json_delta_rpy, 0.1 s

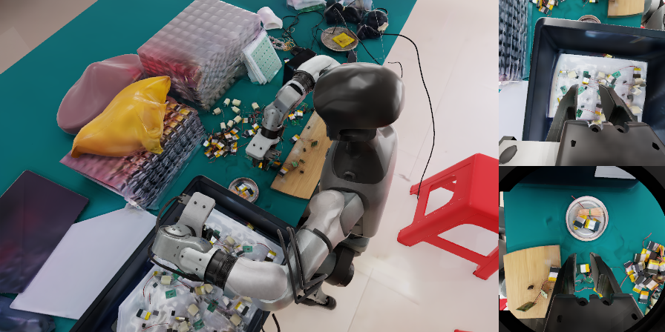R 226 -31 63, 6 46 -89, 99 -13 0, 20. L 258 231 149, -3 -50 -86, -100 5 0, 30. Camera 62 418 867, 20 -47 -86, -92 -40 0

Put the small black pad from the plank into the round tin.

{"right": {"position": {"x": -10.1, "y": -16.6, "z": 0.9}, "rotation": {"roll": -0.5, "pitch": 0.1, "yaw": 5.1}, "grip": 0.23}}
